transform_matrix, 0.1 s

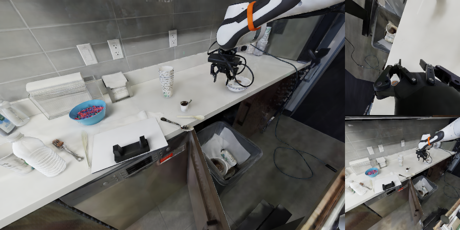R 690 -113 103, 6 -6 -100, 92 40 3, 66. Camera 245 466 451, 67 -37 -65, -52 -85 -5
matrix: -0.393 0.918 0.057 0.690 0.916 0.396 -0.062 -0.113 -0.080 0.028 -0.996 0.103; gripper: 0.066

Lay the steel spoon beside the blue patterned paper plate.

matrix: -0.024 1.000 0.000 0.660 0.994 0.024 -0.110 -0.034 -0.110 -0.003 -0.994 0.109; gripper: 0.063
